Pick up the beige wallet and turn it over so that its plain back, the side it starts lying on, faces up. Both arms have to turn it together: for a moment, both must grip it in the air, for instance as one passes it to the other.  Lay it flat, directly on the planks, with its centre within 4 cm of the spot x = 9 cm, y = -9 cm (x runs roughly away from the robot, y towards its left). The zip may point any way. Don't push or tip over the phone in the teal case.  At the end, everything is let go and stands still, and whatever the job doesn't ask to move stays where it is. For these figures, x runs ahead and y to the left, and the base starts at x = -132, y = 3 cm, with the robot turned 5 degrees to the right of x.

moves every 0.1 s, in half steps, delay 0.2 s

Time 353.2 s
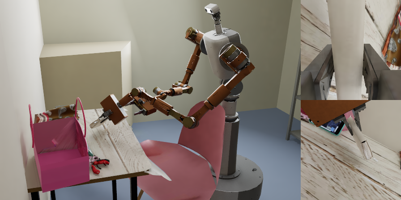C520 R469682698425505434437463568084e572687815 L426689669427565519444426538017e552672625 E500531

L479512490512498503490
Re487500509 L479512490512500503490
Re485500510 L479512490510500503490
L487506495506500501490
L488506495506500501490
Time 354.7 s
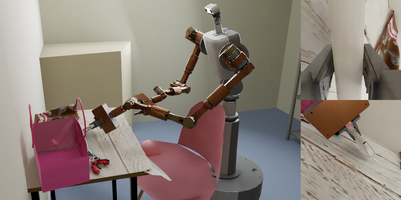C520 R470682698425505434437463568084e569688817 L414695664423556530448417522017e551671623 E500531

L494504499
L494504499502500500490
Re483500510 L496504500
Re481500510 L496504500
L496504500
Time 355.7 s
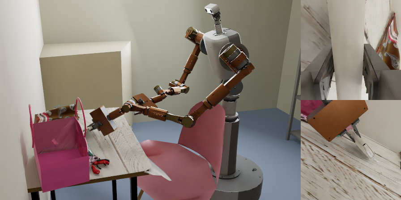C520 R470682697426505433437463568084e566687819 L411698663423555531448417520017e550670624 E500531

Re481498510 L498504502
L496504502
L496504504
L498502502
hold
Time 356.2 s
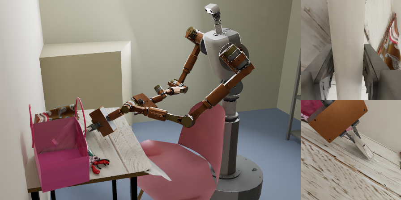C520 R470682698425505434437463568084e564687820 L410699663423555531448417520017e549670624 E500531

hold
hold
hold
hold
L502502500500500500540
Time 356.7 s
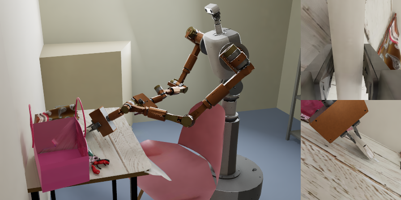C520 R470682697426505433437463568084e564687820 L410699663423555531448417520017e549670624 E500531

L502502500500500498540
L508504497497500490528
L517506496494500483506
L521504496492502481500
L523504490492502481500
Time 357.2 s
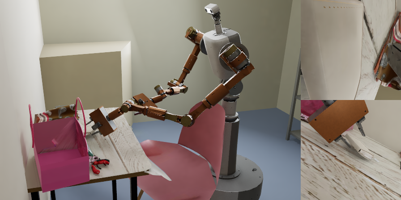C520 R470682697426505433437463568084e564687820 L412700663427561530443421522062e548669624 E500531

L521498490494500485500
L521494490497500490500
L519488490
L517486492
L519486492498498500522
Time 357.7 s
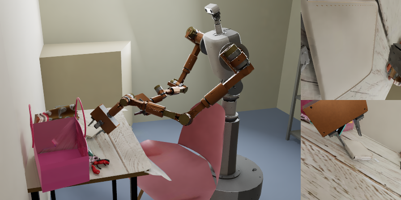C520 R470682697426505433437463568084e564687820 L418698661434570528435429526062e546667622 E500531

L519484492498500500522
L517482492500500498506
L515482492
L515482494
L515482494
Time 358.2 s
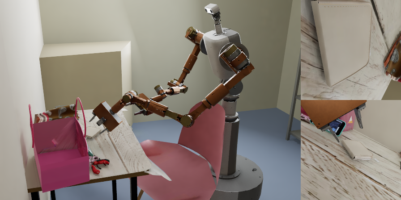C520 R470682697426505433437463568084e564687820 L422693659434570527435429526084e548667619 E500531

L515480494
L513480493
L513480493
L513482495
L510488497
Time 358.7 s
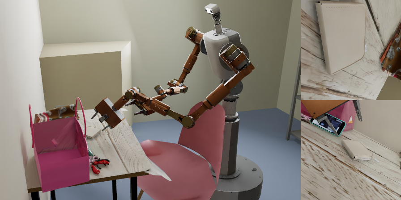C520 R470682697426505433437463568084e564687820 L425688658434570527435429526084e549668617 E500531

L506494497
L502498498
hold
hold
hold
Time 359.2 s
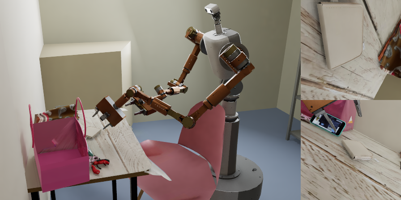C520 R470682697426505433437463568084e564687820 L427686658434570527435429526084e549668616 E500531

hold
hold
hold
hold
hold
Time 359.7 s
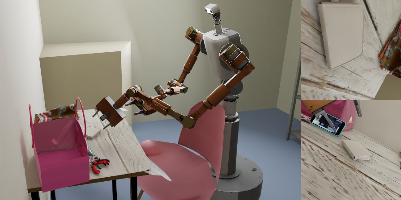C520 R470682697426505433437463568084e564687820 L427686658435571527434429526084e549668616 E500531

hold
hold
hold
hold
hold
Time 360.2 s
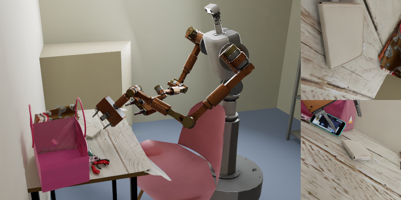C520 R470682697426505433437463568084e564687820 L427686658435571527434429526084e549668616 E500531

done
